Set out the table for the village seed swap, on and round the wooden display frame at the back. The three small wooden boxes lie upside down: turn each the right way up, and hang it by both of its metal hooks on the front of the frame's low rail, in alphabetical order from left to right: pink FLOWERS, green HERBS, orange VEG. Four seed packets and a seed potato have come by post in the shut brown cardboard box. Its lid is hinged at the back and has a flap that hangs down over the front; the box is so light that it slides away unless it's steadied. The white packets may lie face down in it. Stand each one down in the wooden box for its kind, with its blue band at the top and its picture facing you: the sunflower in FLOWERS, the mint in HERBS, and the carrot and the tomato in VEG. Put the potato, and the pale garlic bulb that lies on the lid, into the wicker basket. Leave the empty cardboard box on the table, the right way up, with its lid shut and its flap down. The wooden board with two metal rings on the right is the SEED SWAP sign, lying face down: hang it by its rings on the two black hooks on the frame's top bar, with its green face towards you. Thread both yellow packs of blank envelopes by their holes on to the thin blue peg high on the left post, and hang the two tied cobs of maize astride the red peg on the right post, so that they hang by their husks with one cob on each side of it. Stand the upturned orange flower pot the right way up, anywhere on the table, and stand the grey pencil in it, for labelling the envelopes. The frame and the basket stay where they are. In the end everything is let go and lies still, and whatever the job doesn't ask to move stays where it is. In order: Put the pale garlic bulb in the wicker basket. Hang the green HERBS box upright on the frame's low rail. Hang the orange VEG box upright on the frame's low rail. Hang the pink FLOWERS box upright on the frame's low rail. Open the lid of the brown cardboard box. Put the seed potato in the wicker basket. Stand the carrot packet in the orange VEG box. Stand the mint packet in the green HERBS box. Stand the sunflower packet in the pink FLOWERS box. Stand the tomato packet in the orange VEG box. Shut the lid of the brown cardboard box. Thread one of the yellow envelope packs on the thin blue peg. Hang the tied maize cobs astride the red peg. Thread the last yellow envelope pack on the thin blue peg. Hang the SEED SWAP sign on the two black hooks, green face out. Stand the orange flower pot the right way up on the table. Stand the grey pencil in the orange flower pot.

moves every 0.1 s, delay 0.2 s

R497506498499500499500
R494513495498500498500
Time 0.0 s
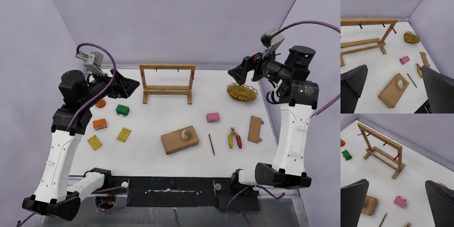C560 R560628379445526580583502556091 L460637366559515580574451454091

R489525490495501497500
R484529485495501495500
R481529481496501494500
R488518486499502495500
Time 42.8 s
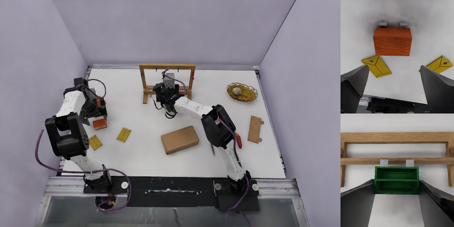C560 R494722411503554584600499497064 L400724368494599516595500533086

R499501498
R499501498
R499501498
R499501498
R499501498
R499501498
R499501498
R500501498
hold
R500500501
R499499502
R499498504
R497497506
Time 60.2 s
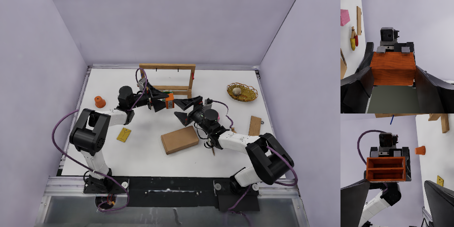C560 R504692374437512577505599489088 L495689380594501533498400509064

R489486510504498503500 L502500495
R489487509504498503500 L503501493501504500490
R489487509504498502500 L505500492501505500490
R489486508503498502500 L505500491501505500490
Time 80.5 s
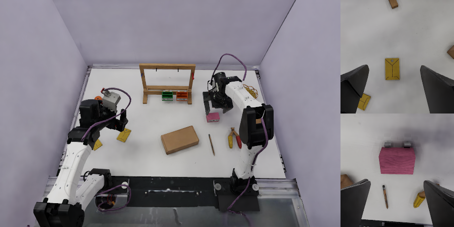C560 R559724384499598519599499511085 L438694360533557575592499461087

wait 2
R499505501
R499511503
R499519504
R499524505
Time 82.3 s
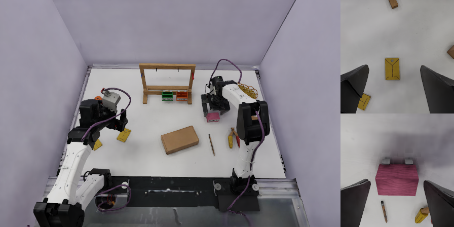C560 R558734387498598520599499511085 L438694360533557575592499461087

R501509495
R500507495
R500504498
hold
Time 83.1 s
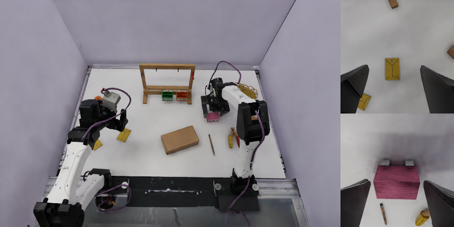C560 R558736386499598519599499511085 L438694360533557575592499461087

R500500499500500499465 L504499500499500497500
R500500499500500499465 L507499501499500493500
R500492499500500499474 L515498502497499486500
R500484498500500500487 L522497503496499479500
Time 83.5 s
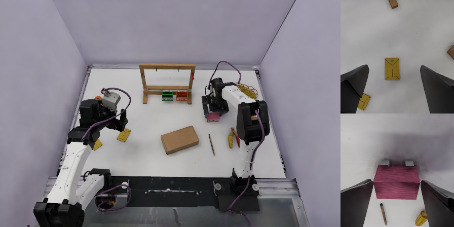C560 R558736386499598519599499511070 L438694360533557575592498461087

R493473497500501505487 L527497504495498475500
R486461496500501510487 L530498503494498472500
R475454496502502517490 L532496503494498471500
R465449499504502524490 L532494503495498470500
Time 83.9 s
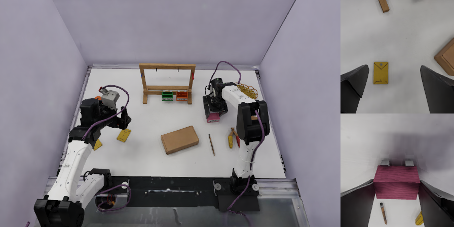C560 R558736385498599517599500511064 L443694361540554574592482464087

R460448500505503528490 L532493504495498470500
R457450499505503530490 L531492504495498470500
R457452499505504531490 L531491505495498470500
R456452499505504532490 L531490505496498470500
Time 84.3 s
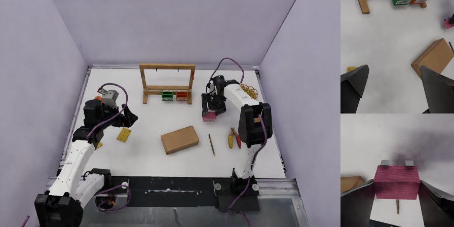C560 R550728383481597517598518510064 L451695362550547573585457469087

R456453499505504532490 L530489505496498470500
R456455498504503533490 L530488505496498470500
R456456498504503533490 L529486506497498470500
R455455497504503533490 L529485506497498470500
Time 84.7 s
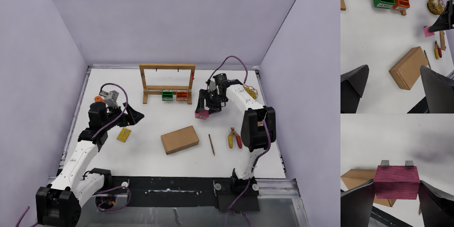C560 R539720382457588520590542507064 L459695362559537572571434476087

R454453498505502534490 L528484506498497470500
R453449499506502534490 L526482507498497470500
R452448499507501535490 L525481508498495470500
R451446497507501535490 L523480510498494470500
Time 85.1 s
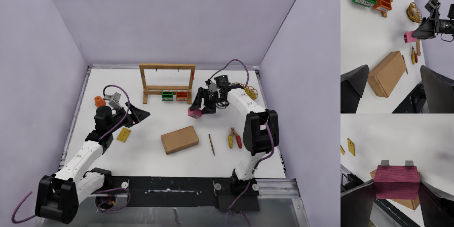C560 R529714381437574523577564501064 L468696363566526570552416482087

R452445497508500535490 L522480510499493470500
R453443498508500535490 L520479510499492470500
R464449501509499527490 L512479509501493477500
R468449501509499525490 L509477509502493478500
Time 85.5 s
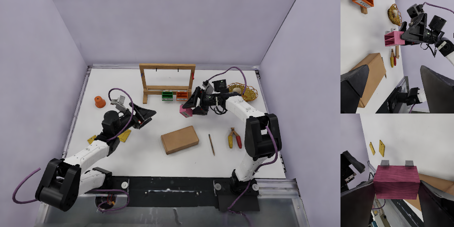C560 R518707379421555527556583498064 L477696363570514570530405490087

R471450500509499523490 L507476509503493479500
R472452497509499523490 L509482508501494480500
R478457496509498518490 L505487506501495485500
R481458497509498517490 L502485506502494486500
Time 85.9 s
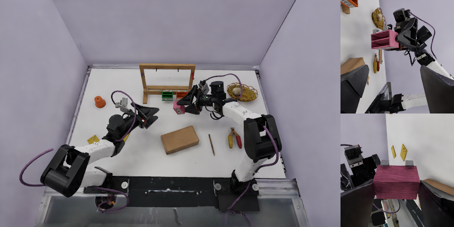C560 R509702380413538530539592498064 L482694365569503573512401493087

R484460497509498515490 L501484505502494488500
R484465495508498514490 L502488504501495489500
R485468494507497512490 L502491504501496490500
R486470495507498511490 L500493504501496491500
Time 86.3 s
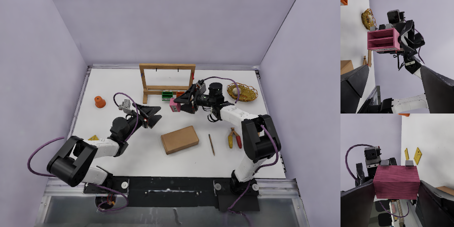C560 R505696380409526533527596499064 L485692366567496574501400495087

R488474496506498510490 L500494504501496492500
R488478495506498510490 L500492503501496492500
R489480496505498509490 L500492503501496493500
R491483497505499507490 L499493502501497494500
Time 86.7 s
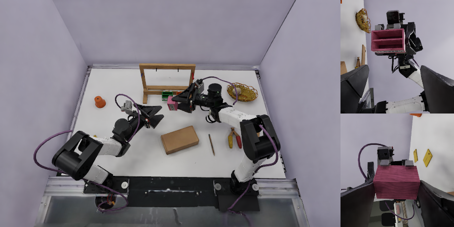C560 R502692379407518533519598502064 L487692366566493575494400496087

R493486498504499505490 L497494503501497496500
R495488498504499504490 L496495503501497497500
R496490499504499503490 L497496502501497498500
R496491498504499502490 L497497502501497499500
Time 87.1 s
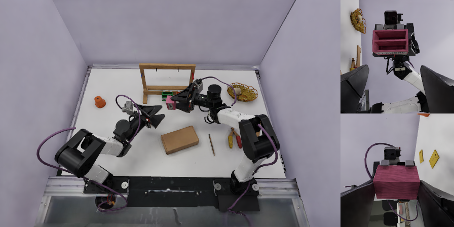C560 R500690379406513533515599503064 L487691366565490576489401496087

R496492498504499502490 L497498502
R496493498503499502490 L498500501
R497494499
R499496500
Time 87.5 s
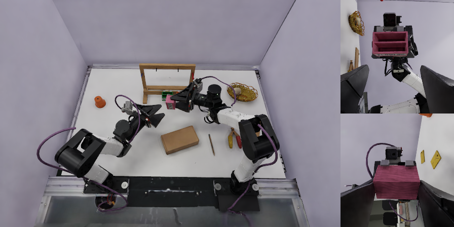C560 R500688378406511533513599504064 L487690367563489577488401495087

hold
hold
hold
hold
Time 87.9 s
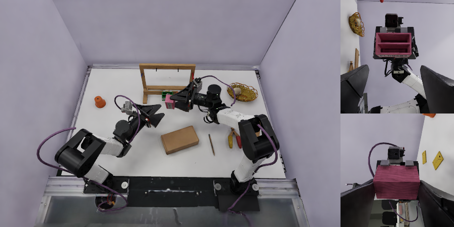C560 R499687378406509532512599506064 L487690367562488577488401495087

L503500503
L507499507
L511498512
L514495517
L515491519
L513493518
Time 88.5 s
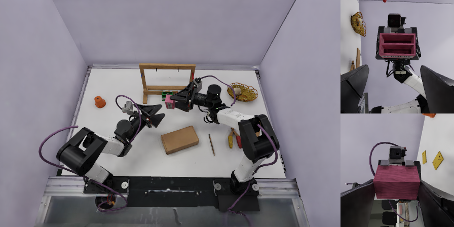C560 R499687378406509532512599506064 L488691368563490577489401496087

L511495515
L509498513
L509498512
L509499512
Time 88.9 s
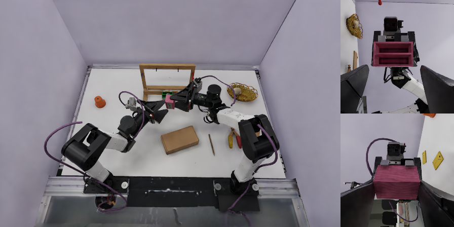C560 R499687378406509532512599506064 L491689372562488577488401494087

L510498512
L508499510
L507499509499501502500
L506499509
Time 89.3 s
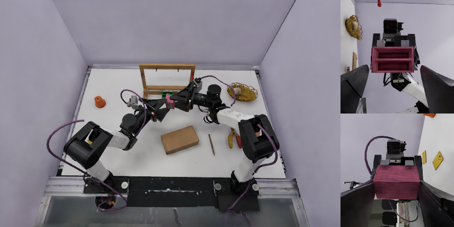C560 R499687378406509532512599506064 L493689374562488577487401494087

L506499508
L505500507
L504501505
L503501505
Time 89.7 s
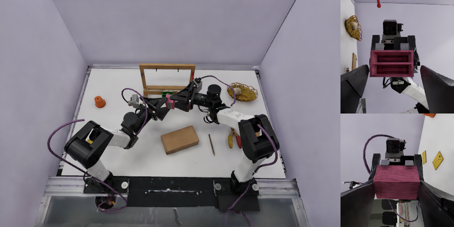C560 R499687378406509532512599506064 L494688375563488577488401494087

L503500505
L503499504
L503500504
L502501502
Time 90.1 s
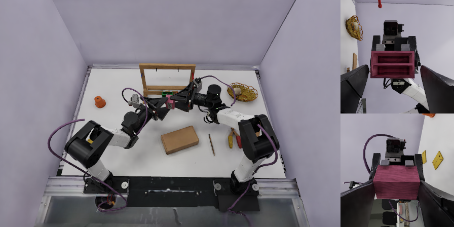C560 R499687378406510532512599506064 L494689376563489577488401495087

hold
hold
hold
hold
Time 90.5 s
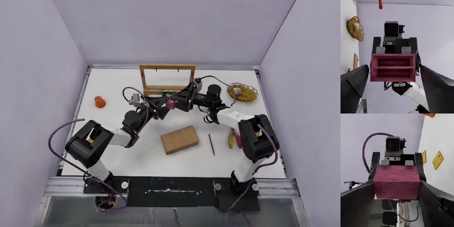C560 R499687378406510532512599506064 L495689377563490577489401495087

hold
L500499500500500499463
L500499500500500499463
L500498500500500499473
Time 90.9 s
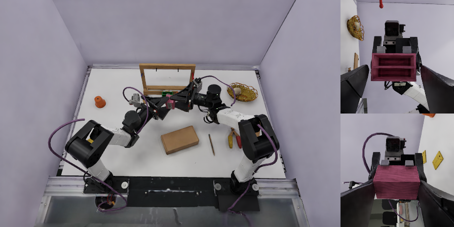C560 R499687378406510532512599506064 L495689377563490577489401495082

L499499500500500500487
L499499500500500500487
L500499500500500500487
R500499500500500500524
R500499500500500500524
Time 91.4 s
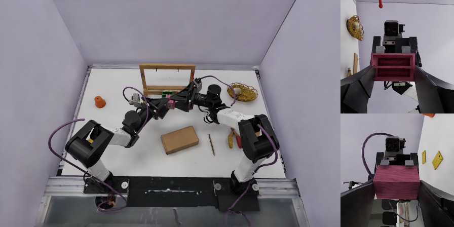C560 R499688378406510532512599506064 L495689377563489577489401495064

R500499500500500500521
R501499500
R508499498 L495499495
R515498495 L491499490
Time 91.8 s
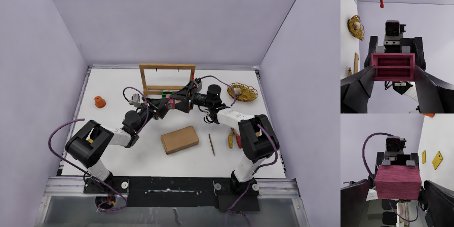C560 R499688378406510532512599506087 L495689377563490577490401496064

R528498490502500497500 L487503493501499506490
R541498486503501495500 L484507497501498513490
R534500485503500494500 L486504500502498512490
R530506484506500489500 L487510506501498517490
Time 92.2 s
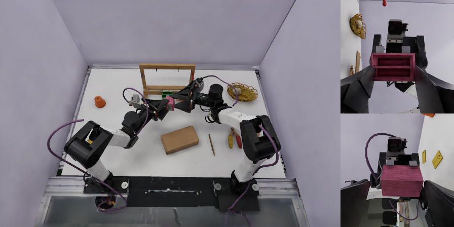C560 R503686378406510533513599506087 L494690375564492577492400496064

R525514484508499483500 L489518511500498522490
R529520484510501478500 L488520516499498527490
R533518485513502476500 L487516519501497529490
R534516487514502475500 L487516518501498530490
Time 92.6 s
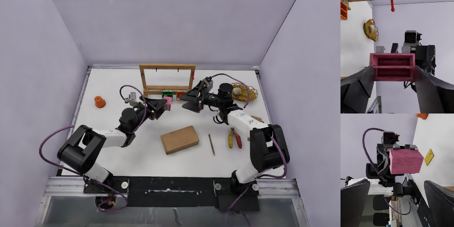C560 R512685375408516535522597513087 L491693378563501578508400496064

R534515490515503474500 L486520517500498531490
R535515492515504473500 L485524517499497532490
R536516491515504472500 L484524517499497532490
R536515491515504472500 L483523517500496532490
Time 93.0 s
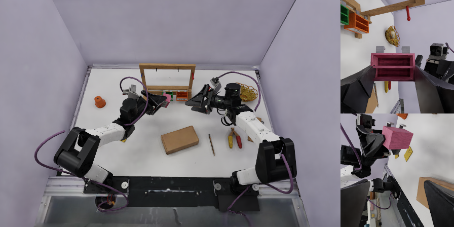C560 R521687371413529540541588525087 L488695384560516579533406494064

R537515491515504472500 L480522520500495532490
R538514492515504472500 L478525521500494533490
R538513492515504472500 L477529522499494533490
R539513493515504472500 L476532522498493534490
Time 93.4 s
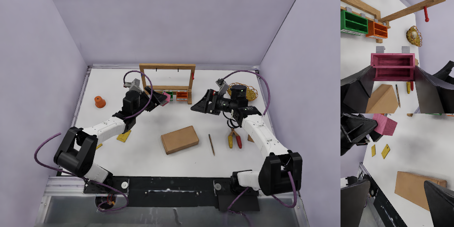C560 R529689368423542548561571535087 L486698389554530579557418492064

R539512493515504472500 L476531521498493534490
R539514493515504472500 L477529520499493533490
R540516492514504472500 L477526520499494533490
R540519491513505472500 L477525519499494533490
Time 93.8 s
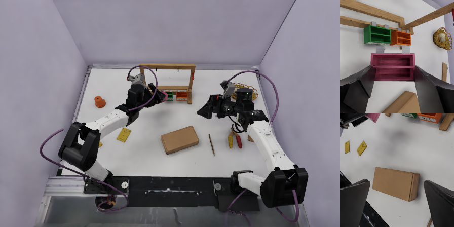C560 R539689366436550558576549543087 L482703395541543581578438494064

R541523490512505472500 L479524518499494533490
R539524490510505473500 L480523517500494534490
R538522491510505475500 L479522517500494534490
R531520494506505480500 L479523518500494532490
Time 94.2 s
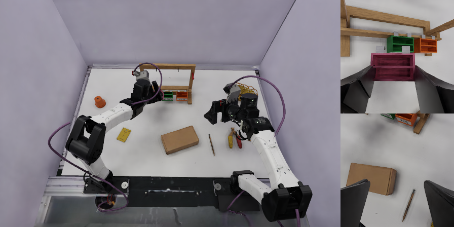C560 R548689364449553568586522546087 L477708402525552582592462496064

R524518496503504485500 L478522518500494529490
R517516498500503489500 L481517512500495523490
R512517498498502493500 L485515510500496516490
R510517498498502495500 L489512508501496510490
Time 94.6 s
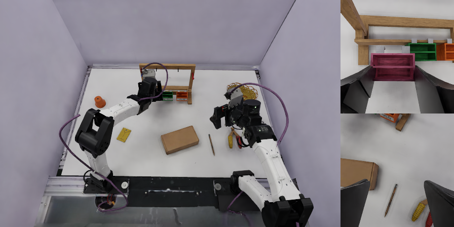C560 R554690362460553575589504545087 L474714408509556582599487498064

R508516497497502496500 L493510509501497507490
R507515497497502496500 L494510509501497505490
R506511498498502497500 L494508510502497504490
R504507499 L494505511503496503490
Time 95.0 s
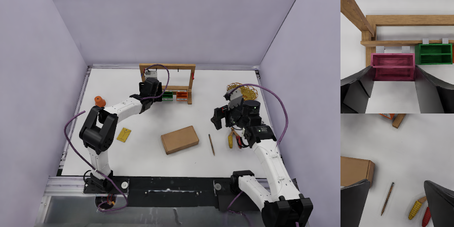C560 R556692362462554575589501545087 L472718409503558581600497498064

R502504499 L495504511503496502490
L496504512504496502490
L496502510504496502490
L495500508504496502490
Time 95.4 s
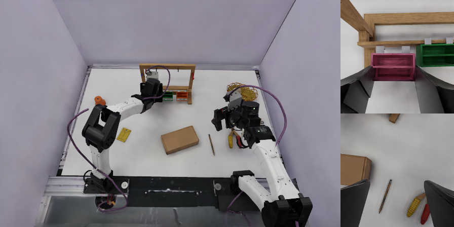C560 R557694362464556574590500544087 L473721410503559581600499497064

L495498506503496501490
L495497506503496501490
L495497506503496501490
L495497506503496501490
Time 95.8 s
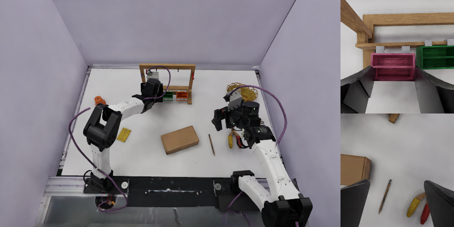C560 R557694362464556575590499544087 L473722411503558581600499497064

L495498505503497501490
L496499503502498501490
L498500502
L498501500
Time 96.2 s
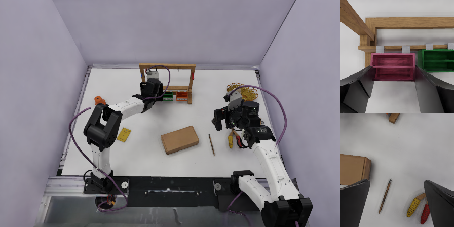C560 R557694362464556575590499544087 L472721412501557582600500499064

L499502499
L499502499
L499502499
L499502499
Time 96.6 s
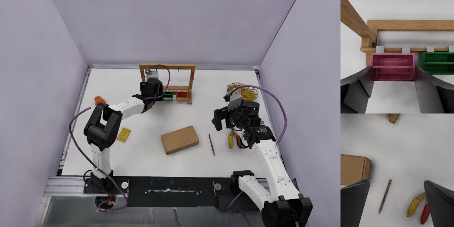C560 R557694362464556575590499544087 L472721413500556583600500500064

L499502499
L500502499
L500502499
L500502499
L500502499
L500502499
L500502499
L500502499
L500502499
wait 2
L499503500
L499504501
L499505501
L499506502
L499505503
L500504503
L500505503
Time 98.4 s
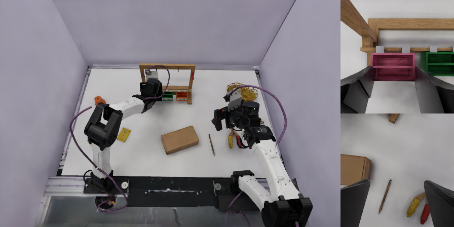C560 R557694362464556575590499543087 L471723413499556583600501501064

L501505502
L502506501
L502506501
L502507500
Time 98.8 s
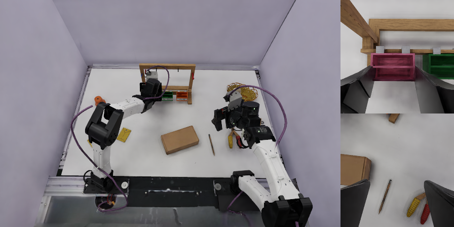C560 R557694362464556575590499543087 L471724414499556583600501501064

L501509499
L501508499
L501506499
L501505499
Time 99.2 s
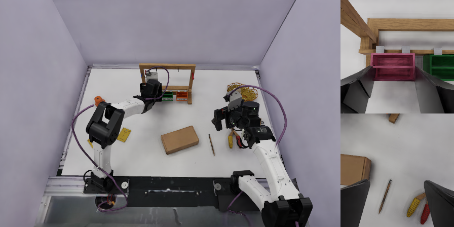C560 R557694362464556575590499543087 L471726415499556583600501501064

L502503499
L502502499
L501502499
L501502499
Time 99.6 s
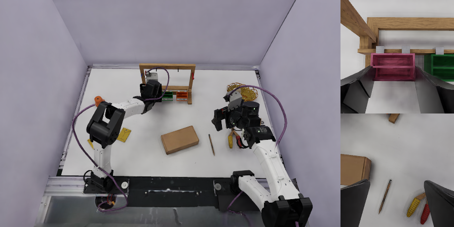C560 R557694362464556575590499543087 L471727415499556583600501501064

L501501499
hold
hold
hold
R495503497502496499496 L501501499499500500516
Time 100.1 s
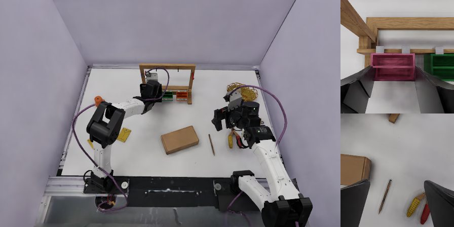C560 R557694362464556575590499543087 L471727415499556583600500501064

R489506493503493498500 L501501499499500500516
R478511486507486495487 L501500499499500500514
R469511482511480493490
R475505489511484494493 L500500499
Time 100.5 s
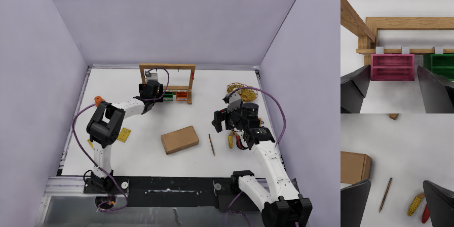C560 R556697360463558573589499545082 L471727415500556583600500500078

R475505490513483494490 L500495493
R473505491514482493491 L500489488
R477505492512485494493 L500489489
R474504490513483494490 L500477481
